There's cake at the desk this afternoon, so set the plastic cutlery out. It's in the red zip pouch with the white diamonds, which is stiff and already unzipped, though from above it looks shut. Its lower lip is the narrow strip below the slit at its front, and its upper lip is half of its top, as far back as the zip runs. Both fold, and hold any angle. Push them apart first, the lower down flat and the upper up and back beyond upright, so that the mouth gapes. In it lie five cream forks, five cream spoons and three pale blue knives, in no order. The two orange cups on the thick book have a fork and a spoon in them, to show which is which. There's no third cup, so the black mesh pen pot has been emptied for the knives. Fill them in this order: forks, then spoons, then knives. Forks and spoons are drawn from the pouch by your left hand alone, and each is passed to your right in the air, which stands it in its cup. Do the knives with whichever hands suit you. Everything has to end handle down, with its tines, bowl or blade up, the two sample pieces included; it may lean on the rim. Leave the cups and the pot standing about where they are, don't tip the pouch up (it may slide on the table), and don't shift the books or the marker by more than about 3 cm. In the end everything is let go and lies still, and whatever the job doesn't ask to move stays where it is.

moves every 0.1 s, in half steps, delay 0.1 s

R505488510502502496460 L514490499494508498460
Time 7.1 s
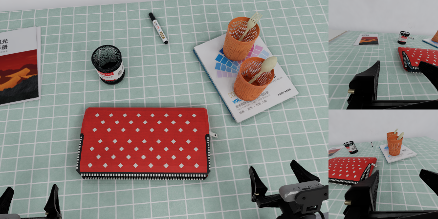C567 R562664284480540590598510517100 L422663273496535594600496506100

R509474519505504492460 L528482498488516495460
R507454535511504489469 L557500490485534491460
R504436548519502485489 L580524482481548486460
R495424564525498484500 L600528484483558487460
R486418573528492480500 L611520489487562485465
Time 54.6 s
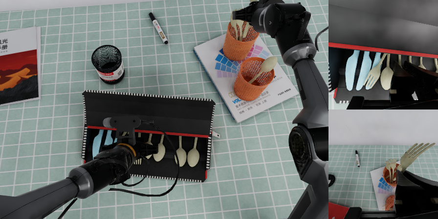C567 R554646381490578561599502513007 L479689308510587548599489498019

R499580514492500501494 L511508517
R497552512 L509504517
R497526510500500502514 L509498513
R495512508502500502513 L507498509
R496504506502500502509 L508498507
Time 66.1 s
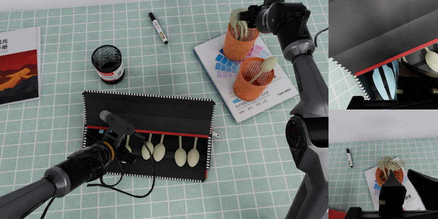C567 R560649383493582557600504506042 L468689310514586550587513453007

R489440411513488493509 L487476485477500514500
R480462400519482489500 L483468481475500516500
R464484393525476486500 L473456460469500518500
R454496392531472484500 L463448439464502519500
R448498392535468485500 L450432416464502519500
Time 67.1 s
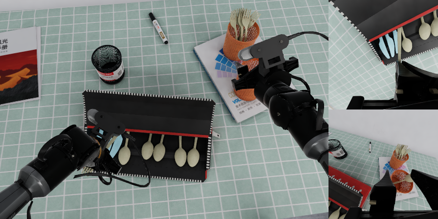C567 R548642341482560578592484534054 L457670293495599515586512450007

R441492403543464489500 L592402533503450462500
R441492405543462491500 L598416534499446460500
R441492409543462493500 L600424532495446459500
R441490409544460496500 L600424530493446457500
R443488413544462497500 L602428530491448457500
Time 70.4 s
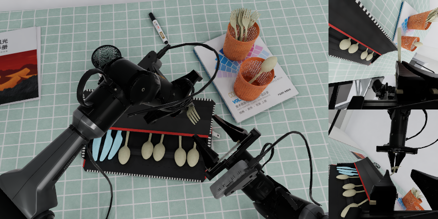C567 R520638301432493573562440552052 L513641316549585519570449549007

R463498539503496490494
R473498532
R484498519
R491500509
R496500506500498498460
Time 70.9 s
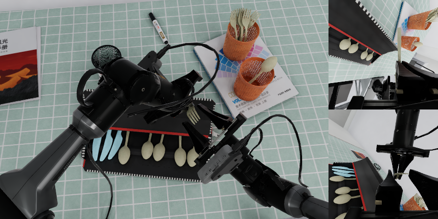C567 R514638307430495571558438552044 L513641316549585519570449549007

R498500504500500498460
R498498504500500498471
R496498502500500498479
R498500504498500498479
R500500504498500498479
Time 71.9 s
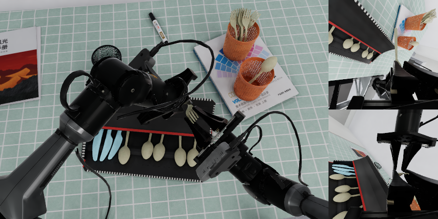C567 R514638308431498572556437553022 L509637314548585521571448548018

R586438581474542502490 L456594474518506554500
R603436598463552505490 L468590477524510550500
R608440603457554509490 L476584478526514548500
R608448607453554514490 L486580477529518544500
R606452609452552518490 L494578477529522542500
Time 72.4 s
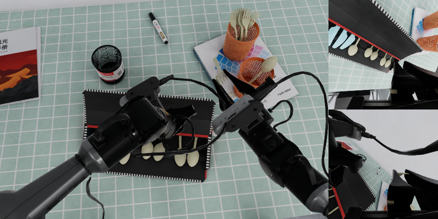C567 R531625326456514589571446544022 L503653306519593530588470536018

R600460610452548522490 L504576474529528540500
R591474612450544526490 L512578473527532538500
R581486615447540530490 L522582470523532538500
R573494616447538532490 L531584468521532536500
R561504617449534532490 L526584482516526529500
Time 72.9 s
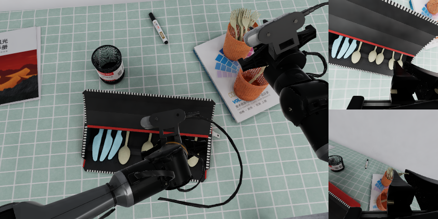C567 R549616350482540590590470531022 L507667299505589544599489512018

R553510615451532530490 L521582494512520523500
R538516599458526527490 L507576513507512517500
R525520584462522523490 L500570522505506510500
R513518559473516518490 L494558524503504508500
R507514541481512515490 L490548523502502506500
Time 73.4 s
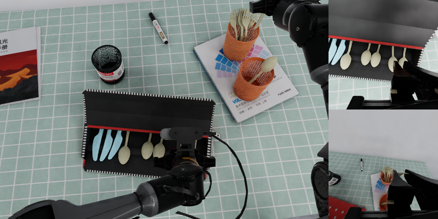C567 R557617372491563577598494517022 L512679298502587550600498501018

R504508522489506509490 L487534517502500506500
R503502510496504506490 L487526511500500506500
R502498504 L487520507499500508500
L485520507499500508500
L488518505501500508500
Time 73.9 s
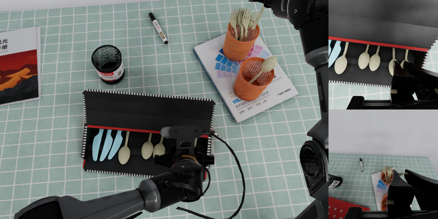C567 R557619375491569572599499514022 L512682300502587550600498500018

L488516505502500506500
L488514505
L490510503
L496506502
hold
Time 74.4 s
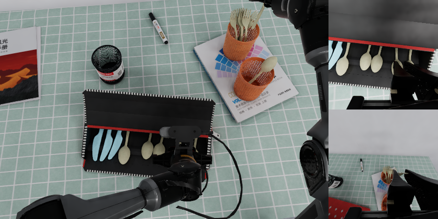C567 R557619376491569572599499513022 L510684301499587550600501500018

hold
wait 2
R500518506498498498490 L503506512
R497536510494498498490 L504514524
R494574520488494495490 L505520533498502500500
R492606525483492493490 L509520539
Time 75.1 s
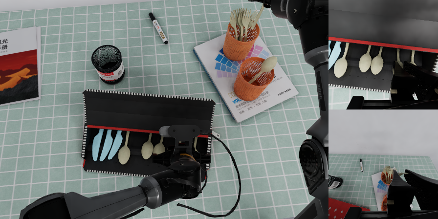C567 R557621377491569572599500513022 L510687303498587550600501501018

R490622527481490490490 L510516531
R490624527479490490490 L510514521
R492604523483492491490 L509508513
R492586519485494493490 L507504511
R495560512490494495490 L507500511
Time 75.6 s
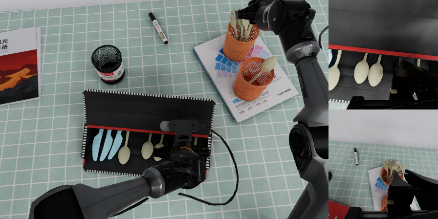C567 R556643381491579561598498518022 L510691307499587549600501500018

R495542508492494495490 L505500508
R498520504496496496516 L506498506502502500486
R498508502498498498516 L506498506502502500486
R500500500500498498513 L506498504
R498498500 L504498502
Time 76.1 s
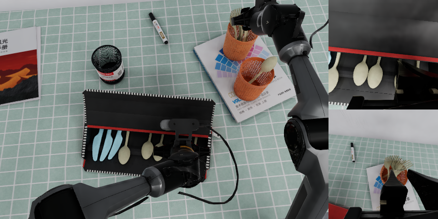C567 R555651383491582557598497520036 L510691308499587550600501500006

L504500502
hold
L502500502500500500505
R501478488
R502460478
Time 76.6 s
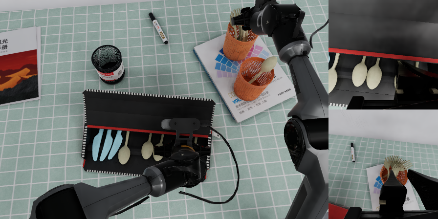C567 R555650383491582557598497520036 L511691308499587550600501500006

R503446462502498498518 L498492496490500499500
R504440448504498498518 L497482490482500501500
R505446440504496496509 L495472486474500500500
R505456436506496494500 L494466479468500501500
R500478422513492493500 L490458445462498501500
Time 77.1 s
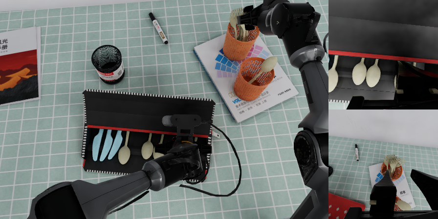C567 R556640375490580559598496521054 L511690307501591542600500498006

R495496411521488490500 L491450413456498503500
R484506402529482488500 L491436389458500501500
R476506398533480487500 L494422377462500497500
R468504395537476487500 L489398409475498488500
R463502391539474487500 L482380446488492479500
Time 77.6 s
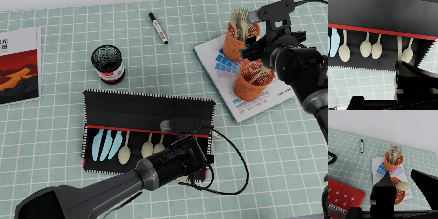C567 R555641355489571570595487528054 L511679292501598517600499499006

R455502388543472487500 L470384500492476471500
R447500385545470490500 L463392537493460465500
R441498385547466492500 L467396562491448459500
R435496384549462492500 L478390573492444455500
R431494386551458494500 L498390576492448451500
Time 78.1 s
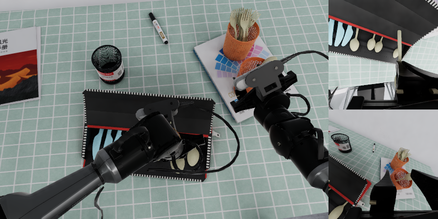C567 R546642331477550584586470541054 L506658297519597516595478521006

R426492390550456498500 L512396577494452449500
R424488394552454502500 L525422568496462454500
R424486396552454504500 L533446563495468459500
R427482406551456510500 L532472547496478470500
R431480412549460512500 L528486532496484476500
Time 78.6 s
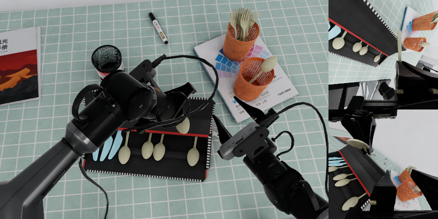C567 R532642310451520585572454553054 L508643313541588523575453547006

R439478429543468515500 L519490516497490484500
R448482444537474513500 L511488507499494490500
R467488463525482512500 L508488501500498494500
R478494474515488509500 L506488498
R487502485508492505500 L504490498
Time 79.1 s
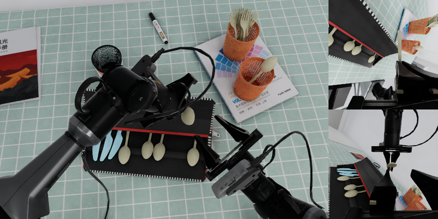C567 R521638300434492575566446552054 L510642316545586524569449551006

R491506489 L504490498
R497508492 L504490498
R497510492 L502492498
R496512494 L502492498
R496510494 L500494498
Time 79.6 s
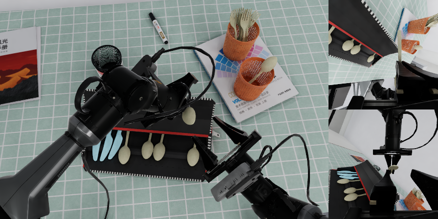C567 R520637299433489573566445552054 L511642316546585524568448551006

R496508496 L500494498
R498506496 L500496498
hold
hold
hold
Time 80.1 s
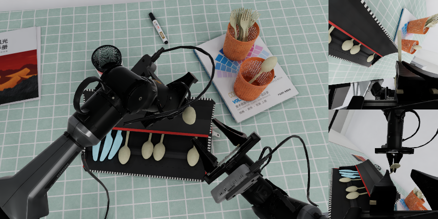C567 R520638298432490573565445553054 L511641316547585524568448551006

hold
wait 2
R487496515498500502500
R476494528498500504500
R462488543498502506500
R458484551497502508500
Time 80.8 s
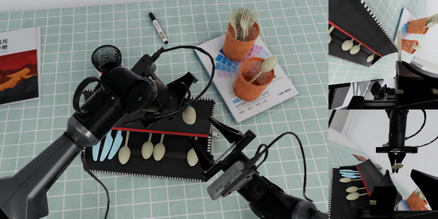C567 R517639300431491572564445554054 L511641316547585525568448551006

R466484543500502506500
R479486534500504504500
R490490521
R497492514
R501494508498502502460
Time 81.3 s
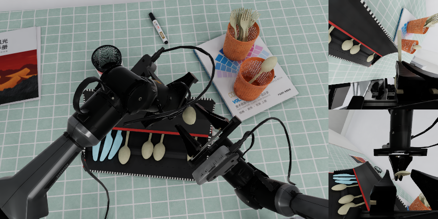C567 R511637306431490572565446554054 L511641316547585524568448551006

R501494508500502502460
R501496508500502502460
R500496504500502502469
R500496504500502502469
R500496504500502502469
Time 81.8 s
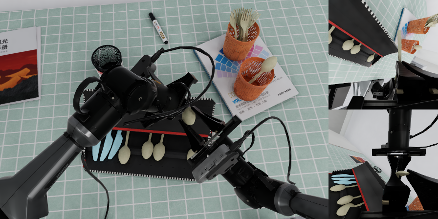C567 R511637307432490573565447554031 L511642316547585524568448551006

R500498504 L484484495500500500514
L469470489500500500513
R515488511490504499490 L462496479505506516508
R531478518482508497490 L456534472509512535500
R557462537464518493490 L464568469514520549500
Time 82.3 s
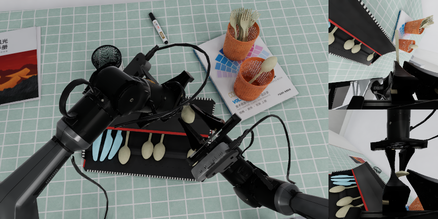C567 R512636308433491573566448554031 L508638314546585526569447550018

R578454552453528490490 L472584468520526556500
R591454561444534492490 L482582471522530556500
R599458564440538493490 L490578473524532554500
R601464562440542497490 L504574478526534550500
R602468560440542499490 L512580477526536548500
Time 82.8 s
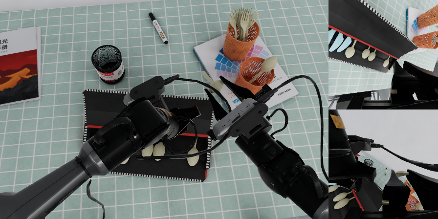C567 R527624319450518584576463553031 L506651307522592532590468529018

R600476556442542501490 L522582476524538546500
R598482556444540504490 L528580474525540544500
R594496558443542508490 L538578473523540542500
R590504557443542510490 L544578471523538540500
R582516555445542512490 L546580478519534536500
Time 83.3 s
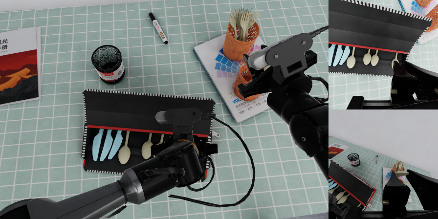C567 R545616332474549583591483539031 L513666300508590544600492498018

R578522552447540510490 L545580484518528531500
R565528545453534508490 L528574506512516521500
R553532538459528507490 L514566527507508511500
R538528525471520506490 L503548534504502504500
R529522516480516504490 L497538534
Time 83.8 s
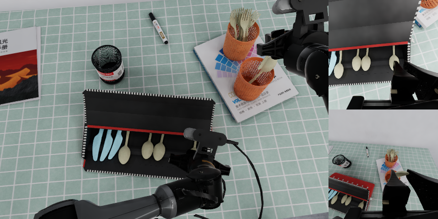C567 R557618343488572568598499518031 L521681297503587549598507481018

R518514505488510503490 L494524526504498504500
R512506501494506502490 L493514517504498504500
R510504497 L493508513504498504500
R510502497 L493506511
R508502497 L491506511
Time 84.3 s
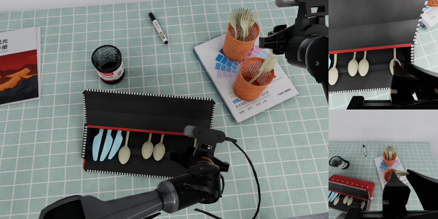C567 R559620345490576564599502513031 L521684299503587550598507481018

R508504497 L491506511
R506502496 L493506509
R504502498 L493504508
L496500504
hold
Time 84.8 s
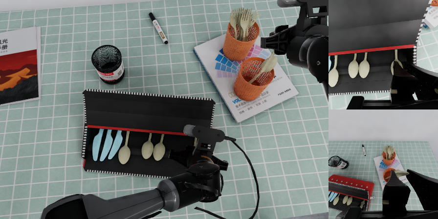C567 R560620345491577564599502512031 L521685301502586551598509482018

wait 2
R500520502496500500490 L501506512
R500538506 L504514524502500502500
R499576510490502501490 L506522531
R499604518488504501490 L505528533502504504500
R498616524488504501490 L504524524
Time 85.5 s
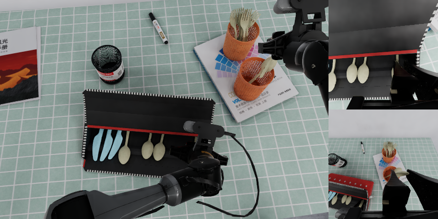C567 R560628345491580560599502511031 L521687304500586551598509483018

R498618524490506503490 L505520518
R498598522492504501490 L507516511
R498582520494504502490 L508512507
R499556516 L506508504
R499538512 L506504502
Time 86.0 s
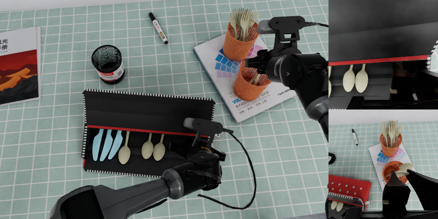C567 R560649348493585552600503509031 L520691308499586551598511483018

R497520508502500502516 L506502500500504498487
R498510506502500502516 L506502500500504498487
R498504506502500500513 L504502500500504498495
R500502506 L504502498
R500502506
